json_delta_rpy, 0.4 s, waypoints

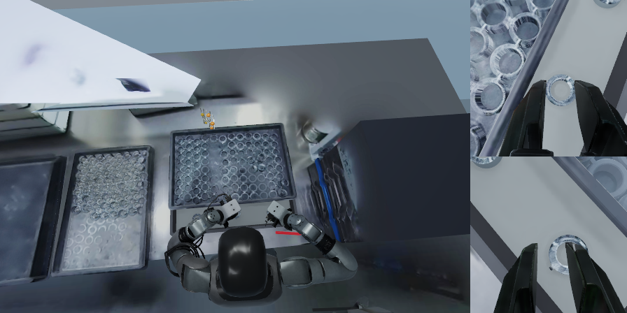R 199 -133 59, 35 47 -81, 78 -63 -3, 22. L 215 21 79, 27 -59 -77, -91 -42 0, 23. Camera 73 33 1053, 37 -2 -93, -5 -100 1

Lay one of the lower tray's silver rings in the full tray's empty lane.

{"right": {"position": {"x": 18.0, "y": -25.2, "z": 5.6}, "rotation": {"roll": 1.1, "pitch": -3.2, "yaw": -4.7}, "grip": 0.27}, "left": {"position": {"x": -17.9, "y": -7.6, "z": -11.1}, "rotation": {"roll": 0.2, "pitch": 0.8, "yaw": 5.3}, "grip": 0.27}}
